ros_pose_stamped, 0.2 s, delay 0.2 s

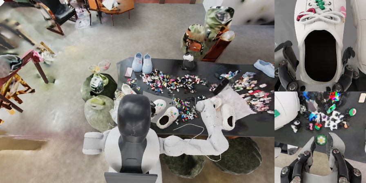R 362 -528 137, 17 9 -98, 28 -96 -4, 23. L 394 -165 60, 53 -52 -67, -70 -72 0, 99. Camera -152 -37 1364, 51 2 -86, 3 -100 0
right_pose: {position: {x: 0.3624, y: -0.5277, z: 0.1367}, orientation: {x: -0.986, y: -0.137, z: -0.090, w: 0.034}}
right_gripper: {position: 0.0231}
left_pose: {position: {x: 0.3944, y: -0.1647, z: 0.0601}, orientation: {x: 0.847, y: -0.343, z: 0.377, w: 0.155}}
left_gripper: {position: 0.0994}

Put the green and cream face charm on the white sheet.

right_pose: {position: {x: 0.3118, y: -0.6292, z: 0.0897}, orientation: {x: -0.987, y: -0.117, z: -0.112, w: 0.021}}
right_gripper: {position: 0.0000}
left_pose: {position: {x: 0.3943, y: -0.1648, z: 0.0602}, orientation: {x: 0.847, y: -0.342, z: 0.376, w: 0.154}}
left_gripper: {position: 0.0587}
